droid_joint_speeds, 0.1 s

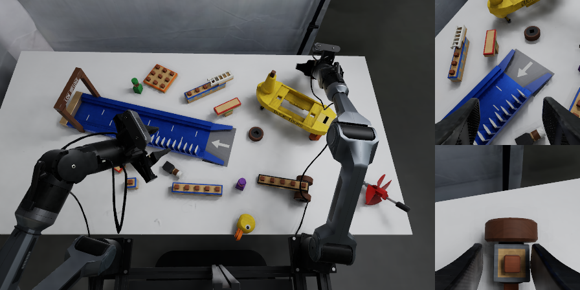R joints 10 144 -115 -17 21 18, 643 -394 52, 71 -16 -69, -22 -97 0, 40. L joints -20 60 -55 -33 50 61, 245 127 269, 49 -58 -65, -85 -49 -20, 53. Camera -6 2 851, 38 -2 -92, -1 -100 2

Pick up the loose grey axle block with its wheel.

[-0.01, 0.00, -0.01, 0.02, 0.00, -0.03, 0.61, 0.11, -0.02, -0.01, -0.14, 0.10, 0.16, 0.47]
